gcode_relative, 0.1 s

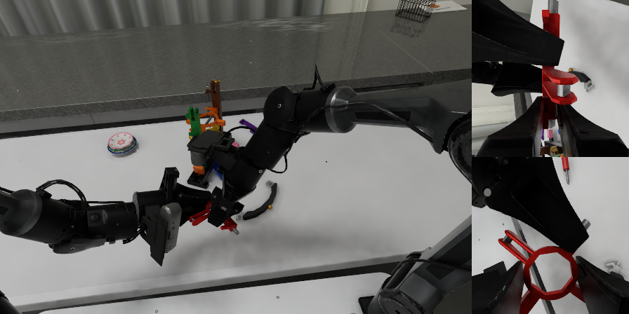R 172 -17 121, -14 49 -86, 89 -33 -33, 49. L 199 10 117, 31 -89 -34, -26 27 -93, 13. Camera -172 -31 582, 72 -4 -70, -9 -99 -4

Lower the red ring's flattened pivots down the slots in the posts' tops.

T1 G91 G1 X0.0 Y0.0 Z0.0 A0.0 B0.0 C0.0 S5.0
T2 G91 G1 X0.0 Y0.0 Z0.0 A0.0 B0.0 C0.0 S27.0
